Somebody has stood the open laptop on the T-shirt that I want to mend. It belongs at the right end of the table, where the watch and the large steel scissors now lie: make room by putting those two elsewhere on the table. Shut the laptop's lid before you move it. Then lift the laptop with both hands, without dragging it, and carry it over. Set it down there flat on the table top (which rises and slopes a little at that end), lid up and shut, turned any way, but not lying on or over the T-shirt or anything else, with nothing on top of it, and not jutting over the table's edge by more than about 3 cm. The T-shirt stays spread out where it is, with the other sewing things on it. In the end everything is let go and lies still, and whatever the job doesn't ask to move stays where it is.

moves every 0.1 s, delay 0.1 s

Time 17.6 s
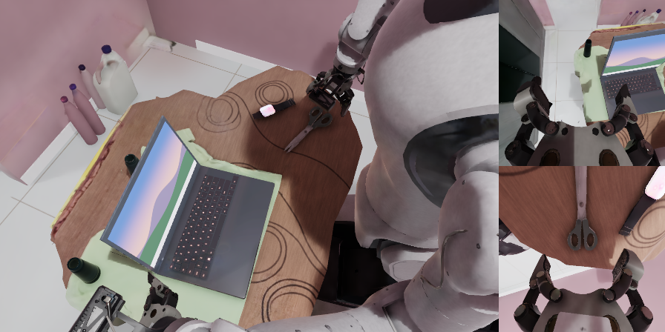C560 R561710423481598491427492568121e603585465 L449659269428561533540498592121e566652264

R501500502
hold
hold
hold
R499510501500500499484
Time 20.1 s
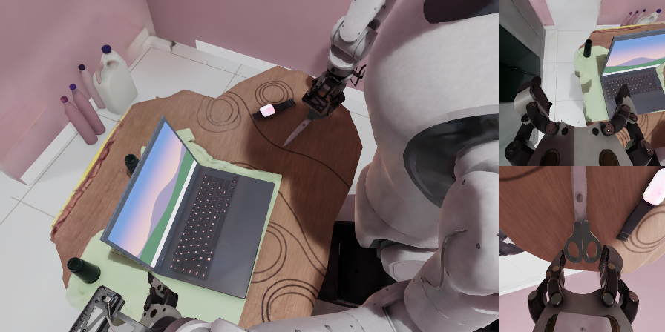C560 R556712422483598491427493568066e601589465 L449659269428561533540498592121e566652264

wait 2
R485497501500505500490
R470495502499510500490
R473496501499507502490
R473496502499507501490
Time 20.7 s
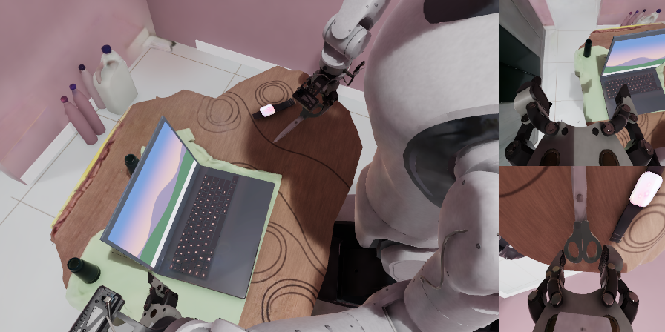C560 R548710423482598492433494574066e599592465 L449659269428561533540498592121e566652264

R469495501499510499490
R458493501499510501490
R472495500499506501490
R473496501499507501490
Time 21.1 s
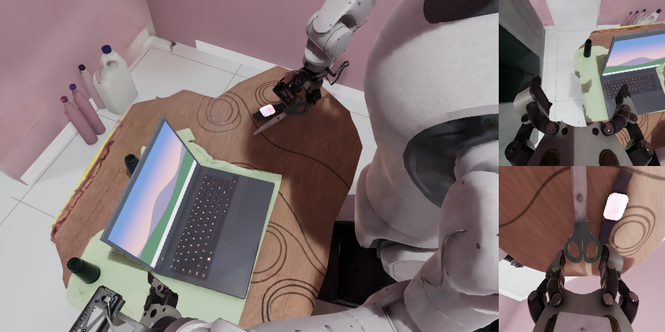C560 R537709423482598492443496582066e596596465 L449659269428561533540498592121e566652264

R468496502499510500490
R459493502499511501490
R472495500499507501490
R472496500499507501490
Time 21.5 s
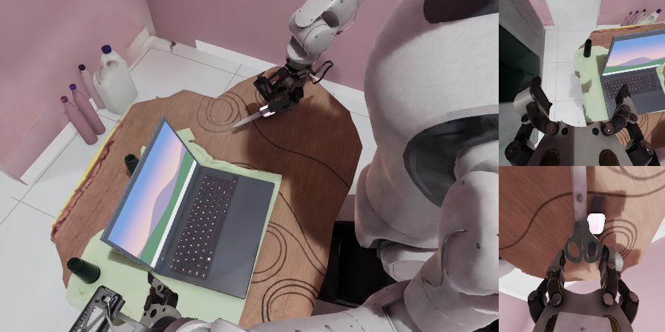C560 R525707424482598493454497589066e591601464 L449659269428561533540498592121e566652264

R468496501499510500490
R459493501499511501490
R473495500499507501490
R473495500499507501490
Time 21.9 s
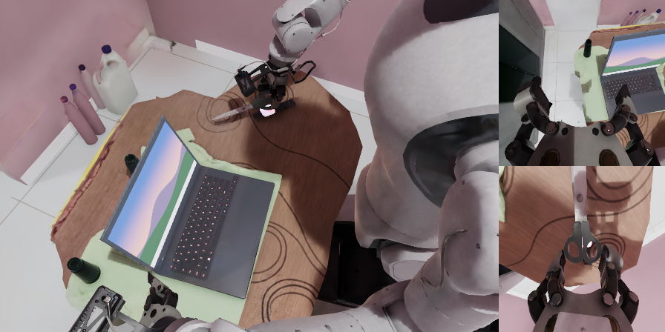C560 R514705424481598494466499594066e585606463 L449659269428561533540498592121e566652264

R468495501499510499490
R459493500499511500490
R472495499499507501490
R473496499499507501490
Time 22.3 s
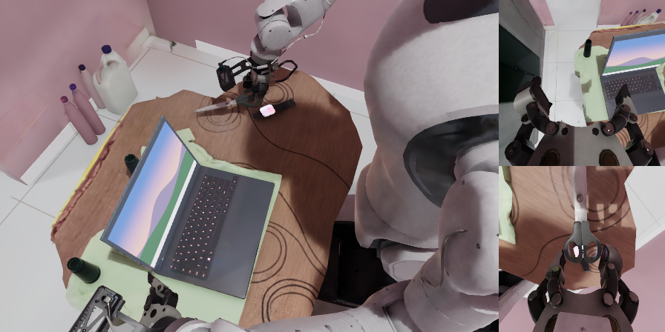C560 R502703425482598496478500598066e578610461 L449659269428561533540498592121e566652264

R468496501499510500490
R460493500498511501490
R473494499499507500490
R473497500499508500490
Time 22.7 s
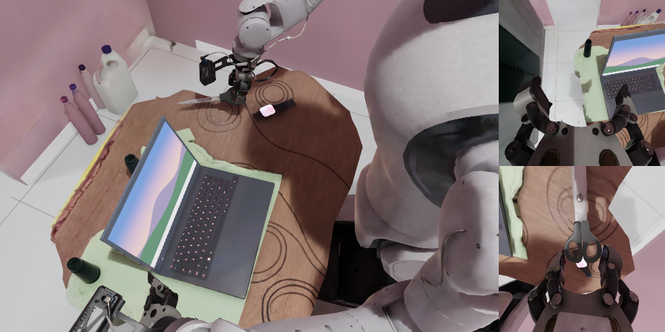C560 R491702426482598497492502600066e570614457 L449659269428561533540498592121e566652264

R467500501499511500490
R461499501498512500490
R463506499498508500490
R467512499499505500490
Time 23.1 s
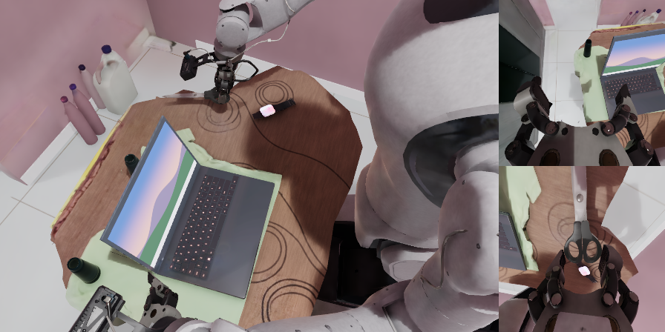C560 R478703427483598497506504600066e561618452 L449659269428561533540498592121e566652264

R473514499500503500490
R478511499
R488506499
R492506499
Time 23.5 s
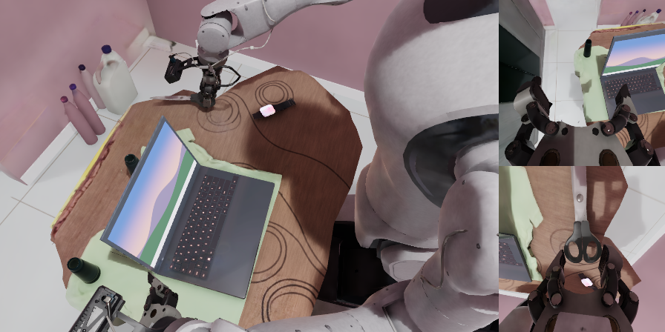C560 R470707427483598498509504600066e554621446 L449659269428561533540498592121e566652264

R492509500
R492509499
R493507499
R494506499
